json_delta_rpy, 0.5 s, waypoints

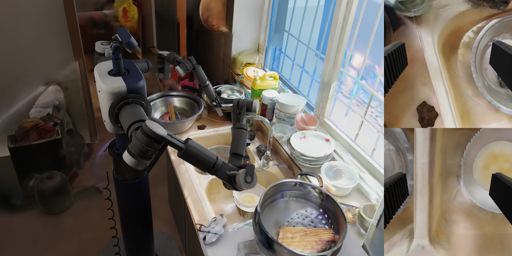R 477 -264 217, 15 0 -99, -2 -100 0, 72. L 551 116 269, 44 -17 -88, -37 -93 -1, 73. Camera -249 -1453 1358, 31 77 -56, 93 -37 0

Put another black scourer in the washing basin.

{"right": {"position": {"x": 41.0, "y": -103.3, "z": 44.1}, "rotation": {"roll": -0.3, "pitch": 8.1, "yaw": 1.1}, "grip": 1.00}, "left": {"position": {"x": 92.2, "y": -105.3, "z": -44.4}, "rotation": {"roll": -7.2, "pitch": -5.2, "yaw": 37.8}, "grip": 1.00}}
